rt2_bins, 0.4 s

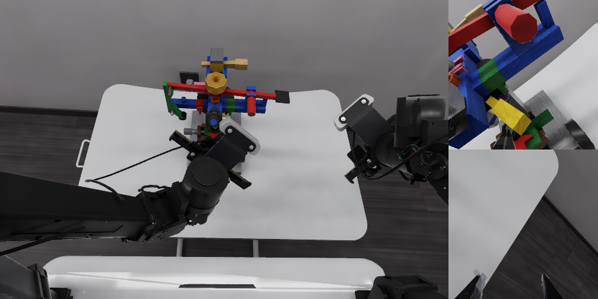R 303 -309 190, 60 -8 -80, 52 -72 46, 42. L 309 -9 202, 93 -26 -27, -36 -80 -48, 0. Camera 0 -1 700, 48 -2 -88, 1 -100 3

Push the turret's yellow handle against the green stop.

0 128 128 128 129 127 129 129 133 116 128 128 127 139 255
